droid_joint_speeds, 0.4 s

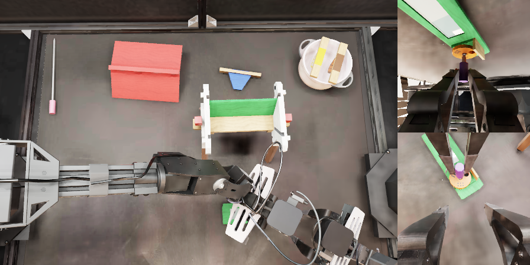R joints 44 -6 62 -68 42 127, -66 -207 48, 30 58 -76, 89 -46 0, 46. L joints 3 39 -9 -47 31 67, -43 -150 50, -34 -62 -71, 88 -47 -2, 11. Camera 4 -1 705, 20 1 -98, -1 -100 -1

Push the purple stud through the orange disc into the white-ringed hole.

[0.00, 0.00, 0.00, 0.00, 0.00, 0.00, 0.21, 0.00, 0.02, 0.00, -0.02, -0.01, 0.03, 1.00]
